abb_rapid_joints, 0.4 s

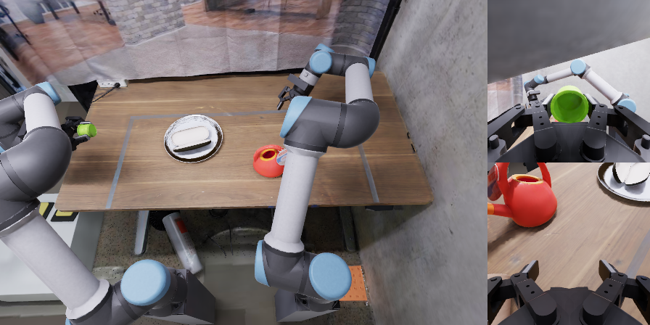R joints -196 -40 57 -70 -69 -154, 679 -215 89, -44 49 -75, 75 66 0, 84. L joints -146 -51 69 2 -144 196, 425 462 338, 0 -98 19, -100 0 0, 42. Camera -134 -32 1042, 52 1 -86, -3 -100 -2
T_ROB_R: MoveAbsJ [-196.2,-39.9,56.7,-69.9,-69.4,-154.4], vmax, fine, tool0;
T_ROB_R: g_MoveTo 84.4;
T_ROB_L: MoveAbsJ [-145.6,-51.1,68.7,1.6,-143.9,195.6], vmax, fine, tool0;
T_ROB_L: g_MoveTo 41.8;

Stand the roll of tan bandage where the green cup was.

T_ROB_R: MoveAbsJ [-205.0,-39.4,50.0,-56.1,-81.5,-171.5], vmax, fine, tool0;
T_ROB_R: g_MoveTo 84.5;
T_ROB_L: MoveAbsJ [-145.6,-51.2,68.7,1.6,-143.9,195.6], vmax, fine, tool0;
T_ROB_L: g_MoveTo 1.9;
